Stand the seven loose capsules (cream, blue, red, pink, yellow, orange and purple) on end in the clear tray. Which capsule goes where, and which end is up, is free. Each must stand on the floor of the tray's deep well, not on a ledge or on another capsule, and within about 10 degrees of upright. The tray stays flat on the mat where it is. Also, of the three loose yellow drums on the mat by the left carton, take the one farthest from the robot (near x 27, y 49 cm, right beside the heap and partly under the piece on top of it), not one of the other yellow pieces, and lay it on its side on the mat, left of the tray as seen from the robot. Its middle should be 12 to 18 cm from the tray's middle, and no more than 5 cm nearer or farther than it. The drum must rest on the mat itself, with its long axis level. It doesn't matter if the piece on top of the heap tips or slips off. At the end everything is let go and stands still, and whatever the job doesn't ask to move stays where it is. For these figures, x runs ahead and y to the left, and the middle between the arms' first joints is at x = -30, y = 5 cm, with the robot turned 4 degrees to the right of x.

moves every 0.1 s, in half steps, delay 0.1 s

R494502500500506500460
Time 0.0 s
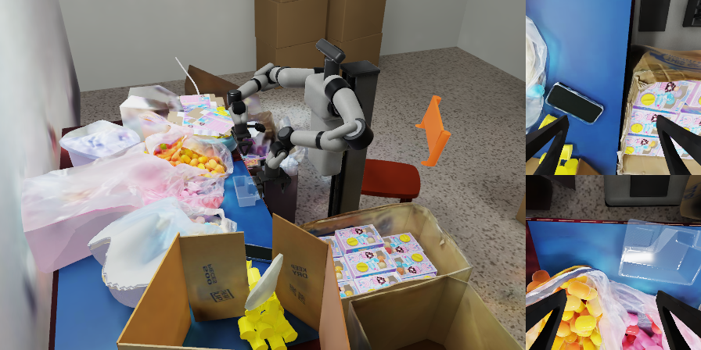C534 R479776709502600502531502405089e515717784 L511775623500600501594500535089e579687589

R491504501500510500460 L497498501
R478506502500522500473e493476502
R469510503500532500494e491470501
R458510510504536501500
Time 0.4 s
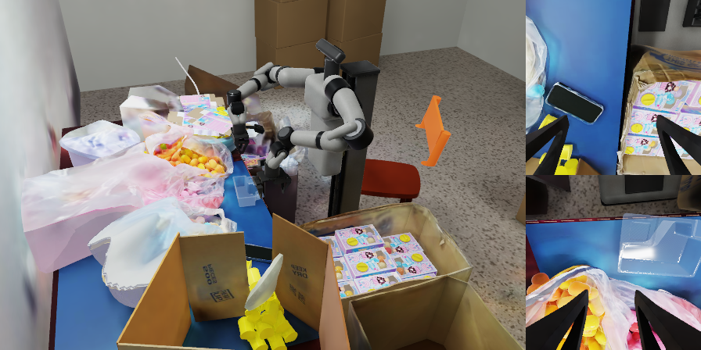C534 R476777708503600501521500402046e514715784 L511775623500600501594500535089e579687589

R455508507501536503500
R459512506500536500500e493488495
R461510503500538500500e489484494
R458508504501538503500
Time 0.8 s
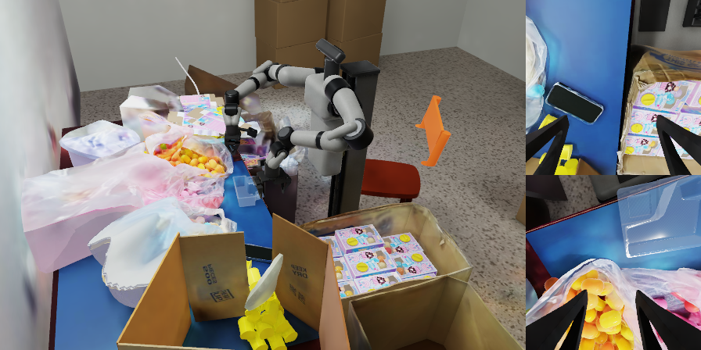C534 R469779709503600501495501400047e513713784 L511775623500600501594500535089e579687589

R452504504501536503500
R458510504500536500500
R461510503500538500500e489496490
R461510503502538501500e485492488
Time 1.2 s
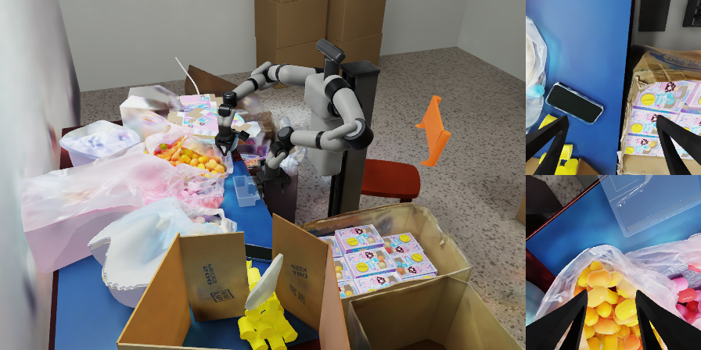C534 R460780710502600501468501405047e512714782 L511775623500600501594500535089e579687589

R456508503501536503500
R453506500499536502500
R460510500500536500500
R461510501500538500500e485506482
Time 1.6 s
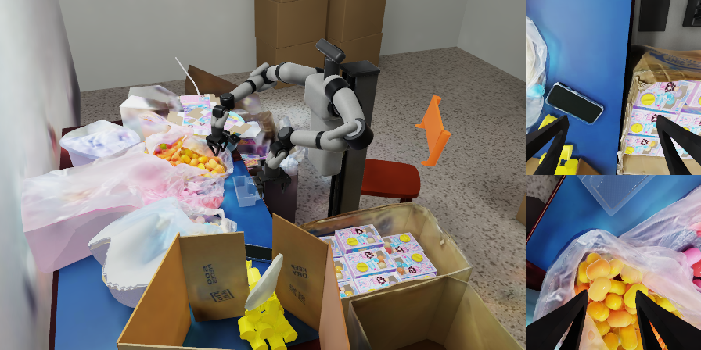C534 R452782710501600500444501417047e510715780 L511775623500600501594500535089e579687589

R461510501500538500500e483500481
R460508500499536502500
R458508499499536502500
R458516499500536500500
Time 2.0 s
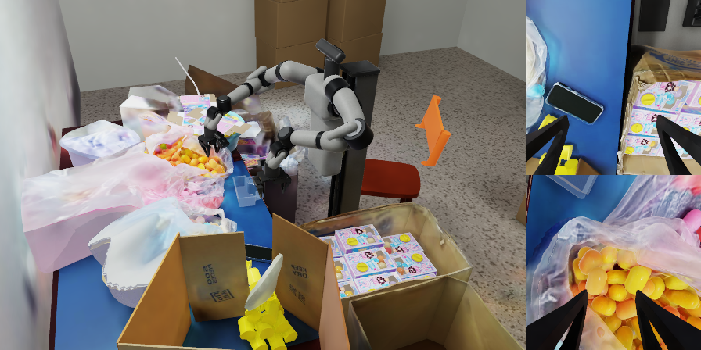C534 R443784711500600500424500435047e507717776 L511775623500600501594500535089e579687589

R461520501501532498500e479510469
R475514497500520500500e482494479
R479510494499514502500
R479510494498514499500
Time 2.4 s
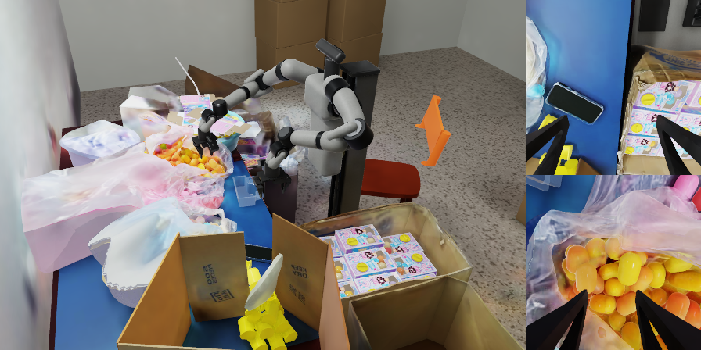C534 R436787712500600500413500451047e504719771 L511775623500600501594500535089e579687589

R480516497499514497500
R484512498500512500500e487494484
R485508499500510500500e488486487
R490504498500506500500
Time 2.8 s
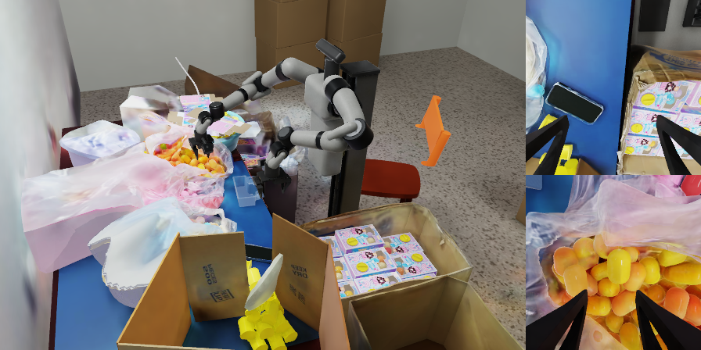C534 R433789711500600500409500459047e502720768 L511775623500600501594500535089e579687589

R492506499500506500500
R492508497500506500500
R492510499500506500500
R489508500500506500500e491492490
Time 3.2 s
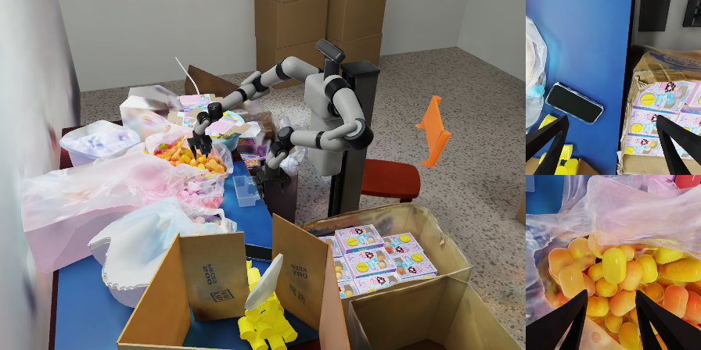C534 R431789711500600500407500463047e501719767 L511775623500600501594500535089e579687589

R494506500e490486492
hold
hold
R503506499
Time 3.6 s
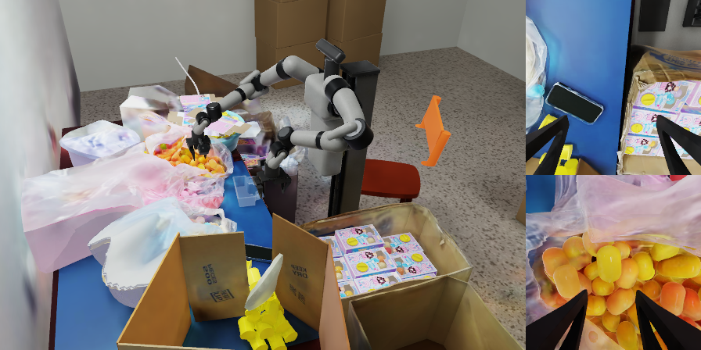C534 R429789711499600500406499465047e500718766 L511775623500600501594500535089e579687589

R503508499
R503506499
R503502499
hold
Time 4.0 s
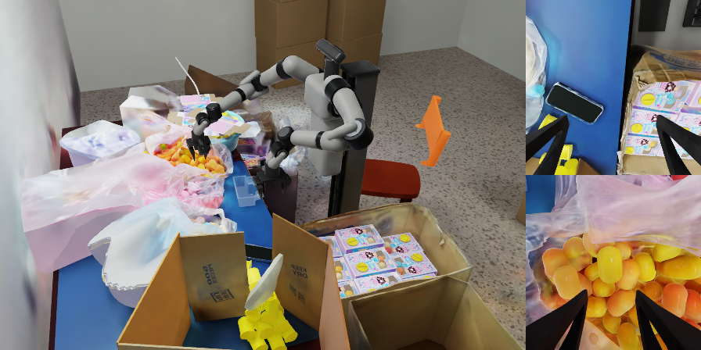C534 R429790711500600500406500465047e500718766 L511775623500600501594500535089e579687589

hold
R500508500
R500516500
R503534499500496500500
R504542500500494500500
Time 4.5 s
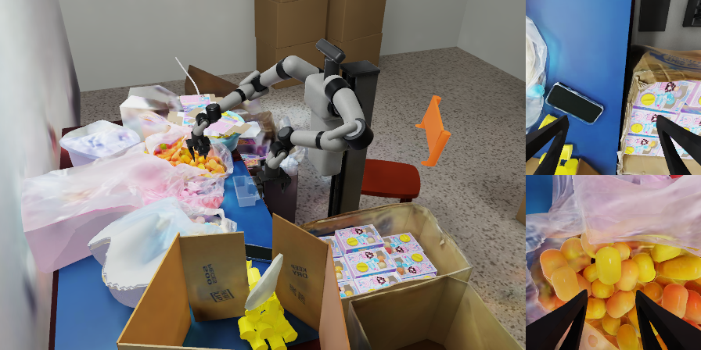C534 R429792711499600499406499465047e500719765 L511775623500600501594500535089e579687589

R506538500501494498500
R504530501
R500524500502496501500
R500522500
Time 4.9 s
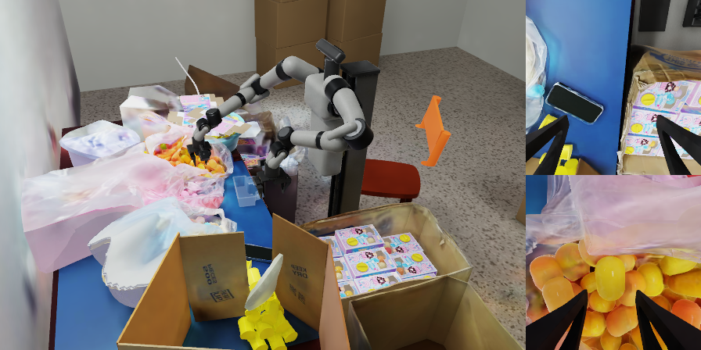C534 R430798711500600499407500463047e500721764 L511775623500600501594500535089e579687589

R502522501500496500500
R502518501
R501514503
R499512502502498501500
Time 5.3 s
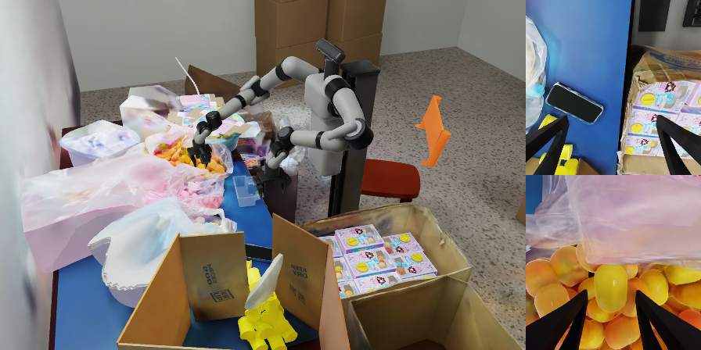C534 R430802711500600499408500461047e500723763 L511775623500600501594500535089e579687589

R499512502
R499512502502496501500
R502512501
R501508503
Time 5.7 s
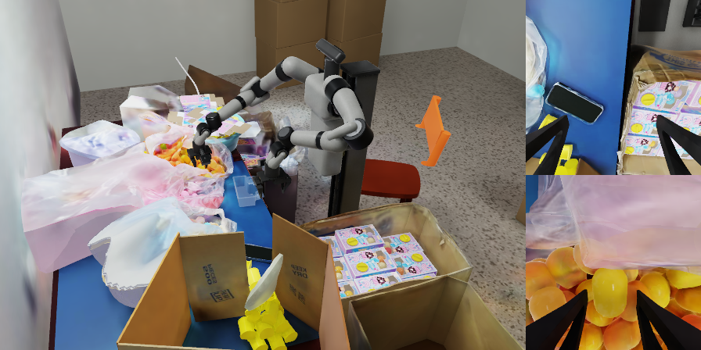C534 R430803711500600500408500460047e500724762 L511775623500600501594500535089e579687589

R501506503
R499504502
R499504502
hold
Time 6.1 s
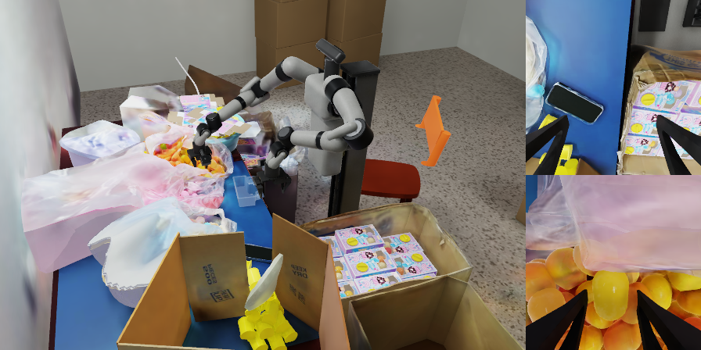C534 R430804711500600500408500460047e500724762 L511775623500600501594500535089e579687589

hold
hold
hold
hold
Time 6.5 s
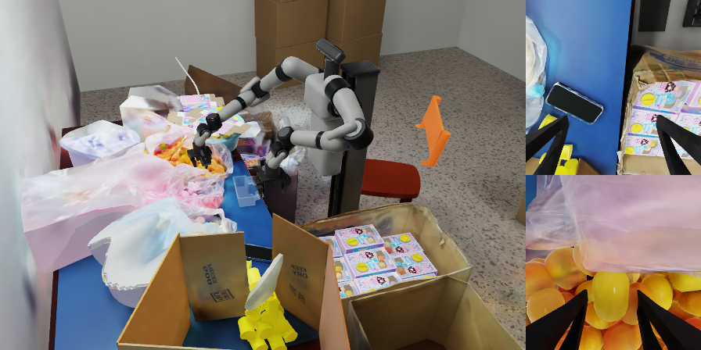C534 R430804711500600500409500459047e500724762 L511775623500600501594500535089e579687589

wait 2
R500500500500500500495 L500500500500500500495
R500500500500500500495 L500500500500500500495
R500500500499500502490 L500500500500500500490
R500500500500500500490 L500500500500500500490
R502500501500500500490 L500500500500500500490
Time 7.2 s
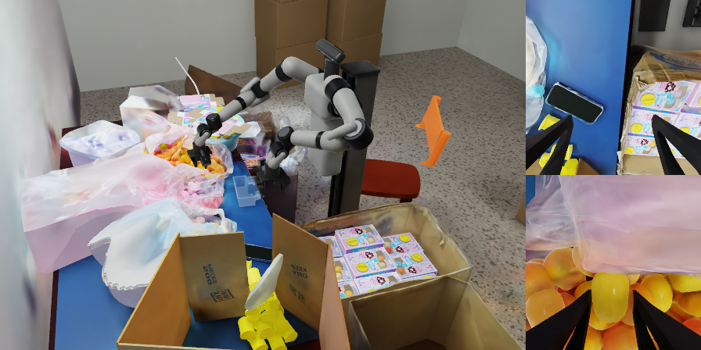C534 R430804711500600500409500459037e500724762 L511775623500600501594500535078e579687589

R500498500500500500490 L500500500500500500490
R499498502500500500490 L500500500500500500490
R500498500500500500490 L500500500500500500490
R501498498500500500495 L500500500500500500490
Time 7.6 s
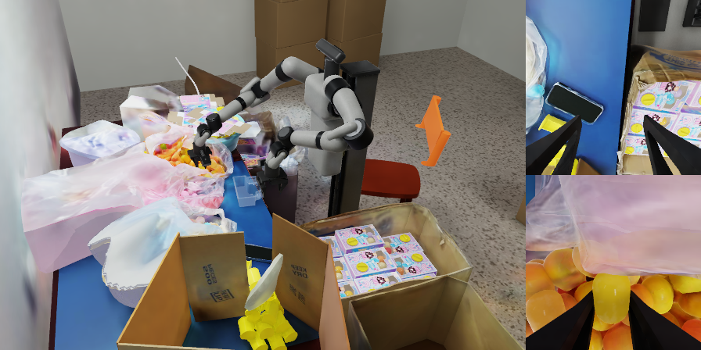C534 R430804711500600500409500459031e500724762 L511775623500600501594500535061e579687589

R501498498500500500495 L500500500500500500490
R499498497500500500495 L500500500500500500494
R500498500500500500505
hold
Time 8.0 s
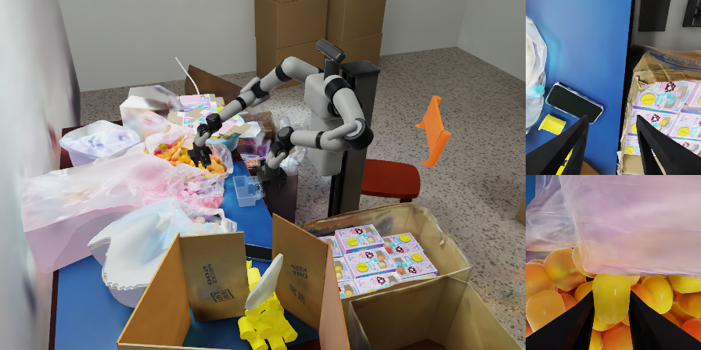C534 R430804711500600500409500459031e500724762 L511775623500600501594500535048e579687589

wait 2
R501494498 L495500507501506503500
R501488498 L488500515502510505500
R501480498496500499500 L477498528503520510500
R499472504494500498500 L470498540504528512500e485490505
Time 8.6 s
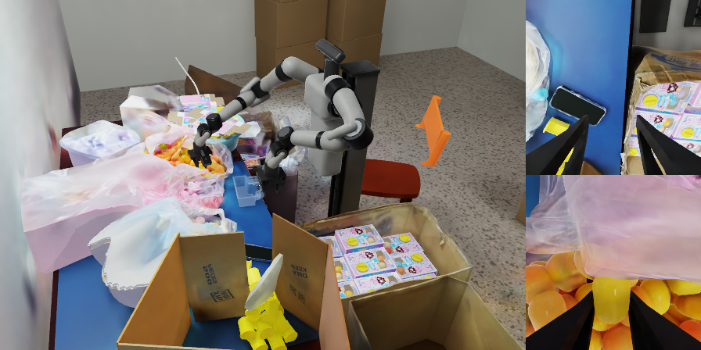C534 R431803710500600499409500458031e500724763 L509775624498600502595502530048e578687589

R500466504491500497500 L468500552505534515500e480488508
R501460503489502496500 L459494547506534517500
R511464493484500492500 L457492548506536519500
R521470489478500490500 L463498548505534517500
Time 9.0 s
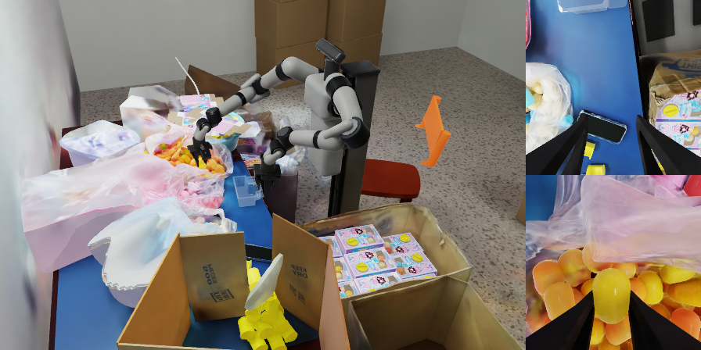C534 R431797709503600492409499459031e501721766 L503775634489599508599510508048e575686590

R531476484474500488500 L464500551505536515500
R545488482475500487500 L466502551505536515500e472500507
R549492476477500487500 L465500549507534515500e469498508
R548490473476500489500 L462494550506534517500
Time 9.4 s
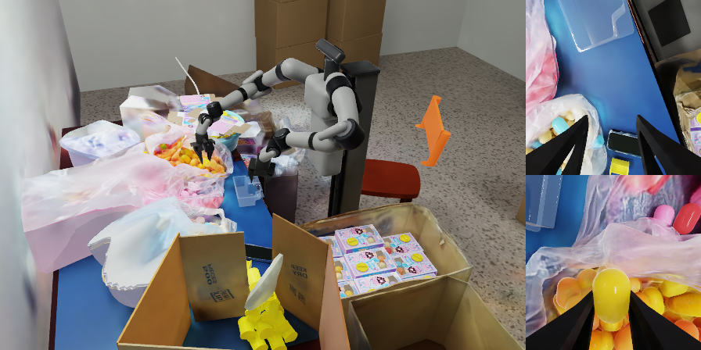C534 R438791705512596475409500458031e504720771 L496776644482597516597521484048e571688590

R546488472474500488500 L461494549504536518500
R548490475474500488500 L462496552505536517500
R549490476474500488500 L460496551506534517500
R550490474474500488500 L462496552506534517500
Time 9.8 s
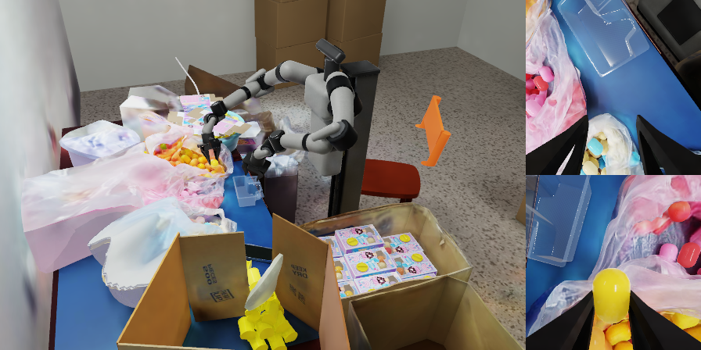C534 R448788698520589458409500457031e507719775 L489775654476594525586532462048e565690591

R548490475474502488500 L467500554507534515500
R548488473474502488500 L465498555507536515500
R548488473475500487500 L463498555507536515500
R546488472475500487500 L465498553507534515500
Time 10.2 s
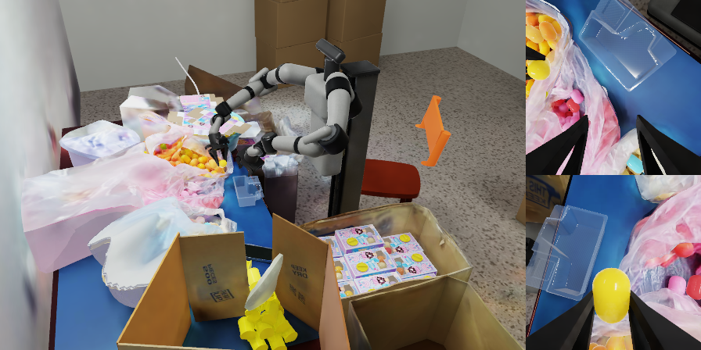C534 R458785692527577443410500457031e510720778 L482774663473590535570543443048e559694593

R545486472476502489500 L472492547507534515500
R545486472478502490500 L477486540508534514500
R525490484487502495500 L485488522505520508500
R516488487491502497500 L491486514505516508500
